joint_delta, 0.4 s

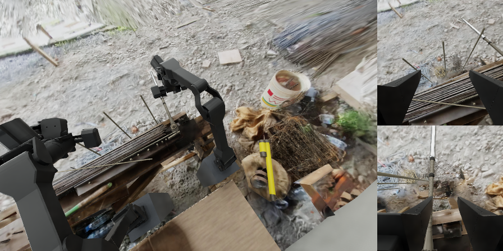R joints 9 121 107 -62 5 17, 463 -176 113, 25 -5 -97, -17 -99 1, 39. L joints 9 73 76 -52 15 24, 342 244 270, 67 -15 -73, -30 -95 -9, 80. Camera -26 -4 747, 37 -23 -90, -51 -86 1

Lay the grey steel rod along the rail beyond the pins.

R366393449477494428501 L593616598336574906491
